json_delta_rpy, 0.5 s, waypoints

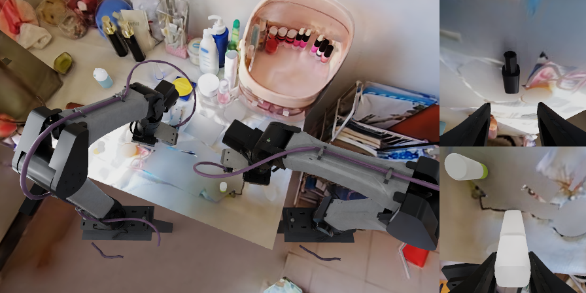R 130 -100 110, 2 4 -100, 99 -15 1, 27. L 258 244 55, 4 37 -93, -99 11 0, 45. Camera -39 -5 796, 33 0 -94, 1 -100 0

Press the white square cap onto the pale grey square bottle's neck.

{"right": {"position": {"x": 2.0, "y": 2.0, "z": -2.0}, "rotation": {"roll": -1.8, "pitch": 0.8, "yaw": -0.1}, "grip": 0.00}, "left": {"position": {"x": -0.7, "y": -0.6, "z": 0.1}, "rotation": {"roll": 0.2, "pitch": 0.1, "yaw": 0.1}}}
